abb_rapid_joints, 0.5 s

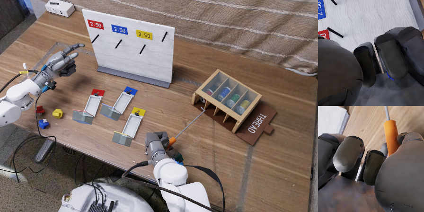R joints -66 -76 -21 -126 -105 16 5, 457 -232 45, 62 -31 -72, -41 -91 4, 18, tips -12 -153 232, -9 -175 232, 4 -138 136, 28 -137 128, 37 -151 114. L joints 46 30 22 -73 -40 -16 -4, 664 208 173, 40 -90 16, 84 29 -47, 95, tips -67 117 222, -70 226 219, -24 140 125, -1 144 121, 16 150 113. Camera 84 -330 901, 52 18 -84, 33 -94 0
T_ROB_R: MoveAbsJ [-66.1,-76.2,-21.1,-126.3,-104.8,15.7,5.1], vmax, fine, tool0;
T_ROB_R: g_MoveTo 18.5;
T_ROB_R: Set_thumb [-11.9,-153.1,232.3];
T_ROB_R: Set_index [-8.7,-175.2,232.0];
T_ROB_R: Set_middle [3.6,-138.4,135.9];
T_ROB_R: Set_ring [28.3,-136.7,127.7];
T_ROB_R: Set_little [36.5,-150.9,113.9];
T_ROB_L: MoveAbsJ [45.9,30.2,22.2,-73.4,-40.1,-15.8,-4.3], vmax, fine, tool0;
T_ROB_L: g_MoveTo 95.0;
T_ROB_L: Set_thumb [-67.5,117.3,221.6];
T_ROB_L: Set_index [-70.0,226.4,219.2];
T_ROB_L: Set_middle [-24.3,140.5,124.6];
T_ROB_L: Set_ring [-0.7,144.1,121.2];
T_ROB_L: Set_little [16.1,150.4,113.2];

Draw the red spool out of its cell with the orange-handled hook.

T_ROB_R: MoveAbsJ [-75.4,-70.2,-17.2,-121.4,-111.3,10.8,1.4], vmax, fine, tool0;
T_ROB_R: g_MoveTo 24.3;
T_ROB_R: Set_thumb [-11.9,-153.0,232.4];
